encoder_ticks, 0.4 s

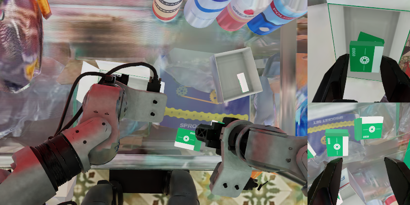R joints -121 -77 109 1 5 -50 56, 256 -134 83, 1 22 -98, 20 96 21, 50. L joints -127 33 -113 10 -56 45 -49, 323 45 49, 13 -2 -99, -98 16 -13, 38. Camera 301 3 699, 1 -5 -100, 3 -100 5
668,1174,3287,2061,2110,1477,2686,50,598,2429,761,2156,1414,2565,1486,38

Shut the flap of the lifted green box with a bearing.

677,1205,3315,2059,2085,1521,2727,50,622,2435,768,2147,1417,2572,1511,27
